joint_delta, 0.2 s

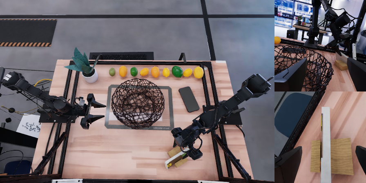R joints 34 80 39 -11 -15 15, -229 -203 110, -54 35 -76, 80 47 -36, 69. L joints -25 34 4 32 -24 -12, -53 188 225, -2 -100 2, -98 3 22, 52. Camera -308 14 1038, 41 1 -91, 1 -100 0

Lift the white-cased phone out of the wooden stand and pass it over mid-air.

R506515498518504505496 L466585520566458500499
